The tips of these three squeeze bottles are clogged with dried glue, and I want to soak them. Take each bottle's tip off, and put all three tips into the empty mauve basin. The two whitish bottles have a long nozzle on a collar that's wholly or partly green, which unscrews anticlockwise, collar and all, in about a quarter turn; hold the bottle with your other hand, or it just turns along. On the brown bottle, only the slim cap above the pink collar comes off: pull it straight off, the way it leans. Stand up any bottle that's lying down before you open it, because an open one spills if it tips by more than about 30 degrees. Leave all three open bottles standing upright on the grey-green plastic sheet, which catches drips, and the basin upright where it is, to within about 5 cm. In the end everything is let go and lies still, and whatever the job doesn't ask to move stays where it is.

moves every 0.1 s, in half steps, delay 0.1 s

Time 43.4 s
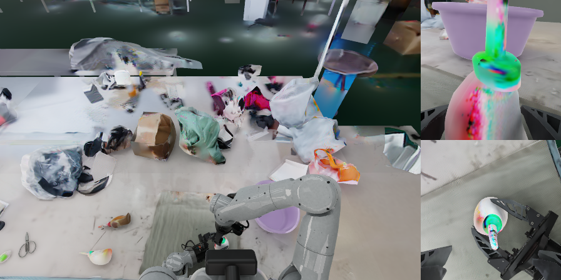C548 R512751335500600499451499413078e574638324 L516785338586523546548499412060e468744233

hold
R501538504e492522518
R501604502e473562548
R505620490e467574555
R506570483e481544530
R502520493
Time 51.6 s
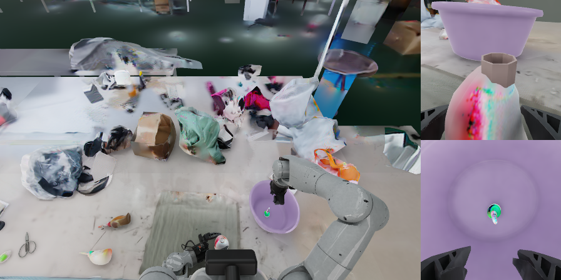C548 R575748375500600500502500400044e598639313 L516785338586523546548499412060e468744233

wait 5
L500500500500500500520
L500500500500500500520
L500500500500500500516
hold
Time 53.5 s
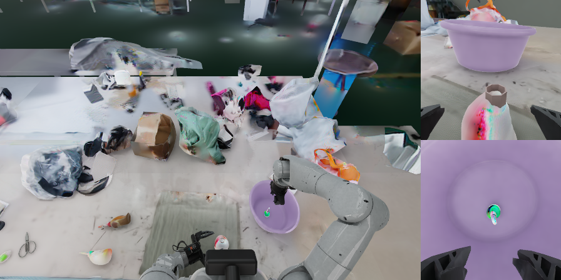C548 R576748375500600500502500400044e598639313 L506770333586522546548499412078e464740227

L492440495e472488483
L499466498e475492490
L502492495
L500502496
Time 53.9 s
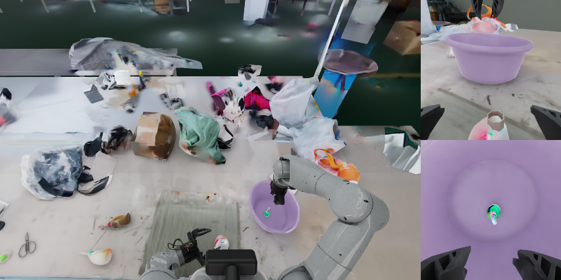C548 R576748375500600500502500400044e598639313 L505762333585523547548500412078e460739224

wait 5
L499498503e498500501
L492492514501496497500e494502502
L481480529504490494500e489502504
L470472541505484492500e482504504
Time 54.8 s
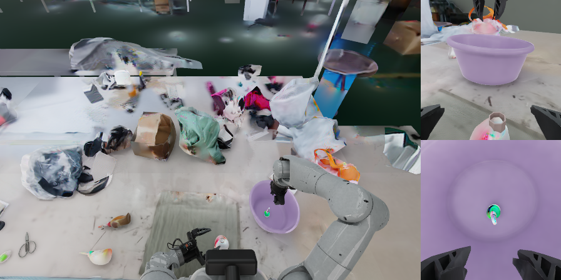C548 R576748375500600500502500400044e598639313 L504761334585521548550499413078e459739224

L459466551505480490500e475504507
L450460559506476487500e470506511
L438454568505472485500e467506514
L427450572504470483500e461506517
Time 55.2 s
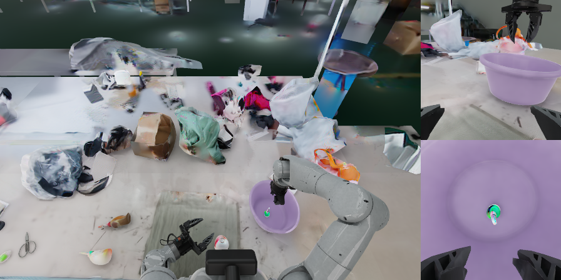C548 R576748375500600500502500400044e598639313 L493751347576510565565495424078e453739226

L417444574504468482500e458506520
L407444576501466480500e455504521
L398444576500464478500e452504525
L393446572499464479500e450502527
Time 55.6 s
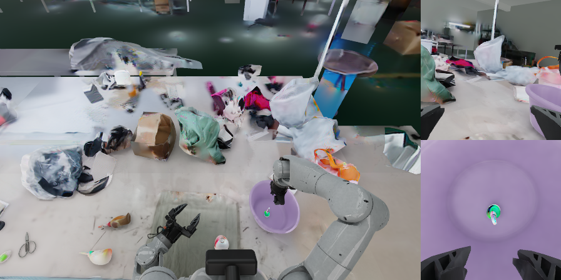C548 R576748375500600500502500400044e598639313 L476740361560499580579486441078e445740230

L389450569496466478500e451500529
L387452564493466477500e449498530
L388458559491468476500e447494530
L394464553487470477500e448492532
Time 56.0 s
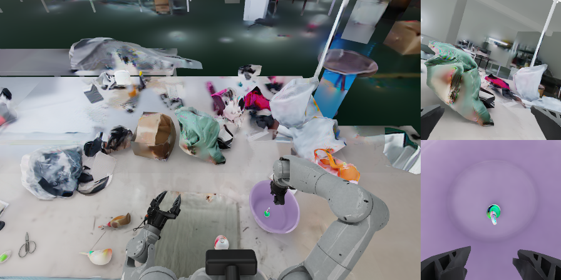C548 R576748375500600500502500400044e598639313 L450729377534494594587465467078e433739236

L399472549485472478500e451490533
L407474541485474478500e452488533
L415480534482476481500e454486532
L427484527480480482500e456484531
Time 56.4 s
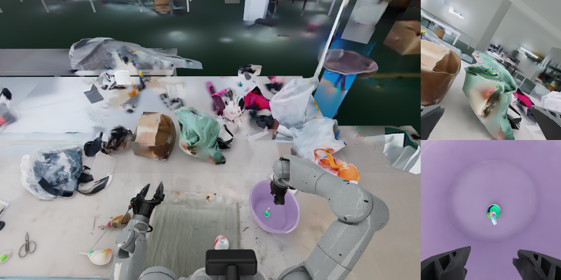C548 R576748375500600500502500400044e598639313 L430725385514503599584447490078e423737242

L438488523481482484500e458482531
L447492518482486485500e462482529
L456492514481488488500e466482528
L463492510481490490500e469482526
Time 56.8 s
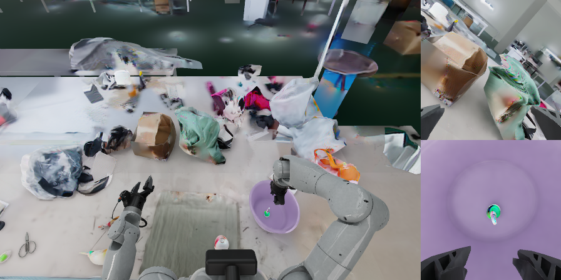C548 R576748375500600500502500400044e598639313 L420724389505516599578437506078e416734247

L474492505484492491500e472482521
L477496502485494493500e477484519
L484496502487496494500e480486516
L485494501490496495500e486488514
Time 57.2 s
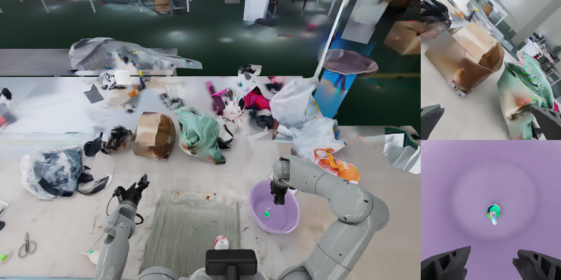C548 R576748375500600500502500400044e598639313 L415724389502529596572433519078e410730251

L492496501493498498500e489492511
L494496500e493496505
L496498500e499498503
hold
